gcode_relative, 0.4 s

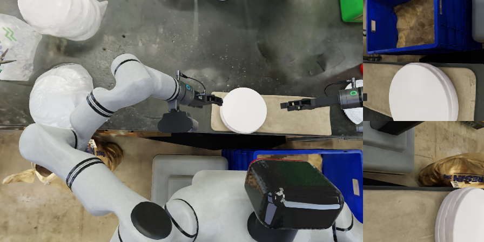R 286 -219 96, -3 65 -76, -4 76 65, 62. L 282 52 99, 2 -65 -76, -1 76 -65, 62. Camera 140 203 723, 13 -10 -99, 3 -99 10

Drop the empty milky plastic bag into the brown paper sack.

T1 G91 G1 X1.0 Y-36.3 Z29.8
T2 G91 G1 X6.3 Y55.2 Z19.8 A0.8 B-0.2 C0.4 S61.8
